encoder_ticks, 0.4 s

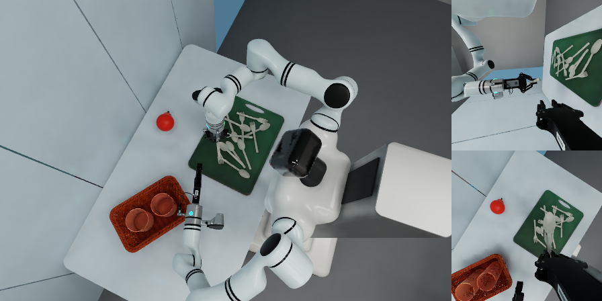R joints 78 92 -118 -84 -103 -106 -49, 308 -75 261, 0 0 -100, -87 -50 0, 9. L joints -25 -79 155 68 -18 57 66, 323 54 257, 32 -94 -12, 2 13 -99, 29. Camera 138 242 1312, 11 -26 -96, -92 -39 0
2934,3092,702,1095,871,846,1487,9,1766,1151,3817,2820,1841,2698,2796,29

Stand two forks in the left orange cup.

2928,3098,716,1090,863,837,1671,0,1754,1087,3814,2758,1834,2735,2791,28
